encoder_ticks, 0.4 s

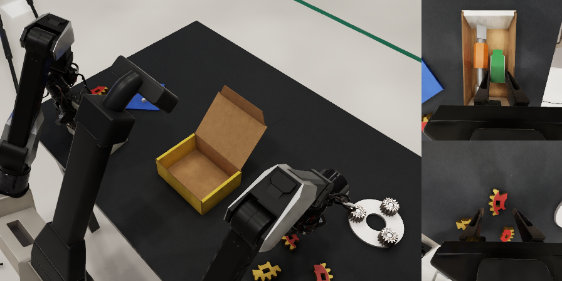R joints -4 99 -80 38 11 -62, 377 -304 51, 10 18 -98, 87 -49 0, 64. L joints 37 96 -41 33 -50 128, 205 352 25, 9 -57 -81, -99 -15 0, 27. Camera -106 -516 964, 45 47 -76, 72 -69 0
2000,3171,1136,2485,2177,1343,64,2467,3143,1587,2428,1480,3502,27

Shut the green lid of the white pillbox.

2000,3172,1135,2485,2176,1343,64,2467,3143,1587,2428,1480,3502,42
